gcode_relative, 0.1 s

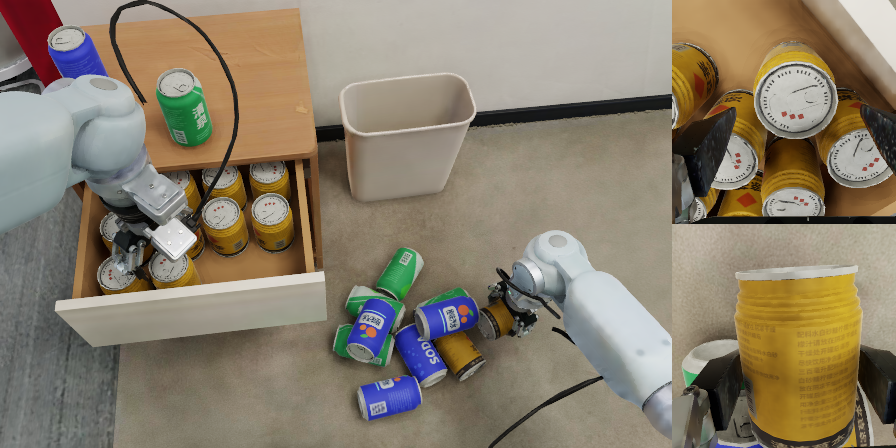R 463 -395 80, 9 2 -100, -96 -28 -9, 65. L 522 175 417, 0 0 -100, -68 73 0, 79. Camera 86 1 1193, 50 -9 -86, -17 -98 0

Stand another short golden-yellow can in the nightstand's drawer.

T1 G91 G1 X-0.3 Y-0.2 Z15.2 A-0.4 B-1.0 C1.3 S23.9
T2 G91 G1 X-0.2 Y-1.4 Z9.3 A0.0 B0.0 C0.0 S80.1
